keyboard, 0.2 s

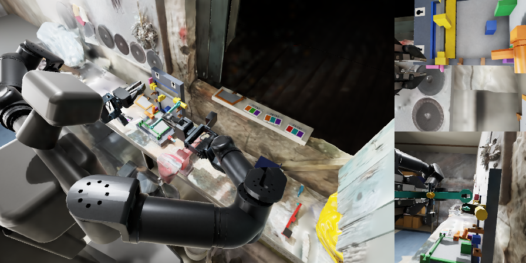R -122 613 574, -78 0 63, 4 100 5, 12. L -254 605 767, 66 -7 75, -75 0 66, 20. Camera 824, 0 77 64, 100 0 0

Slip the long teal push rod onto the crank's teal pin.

R> f7 w3 k3 e2 j3 x12
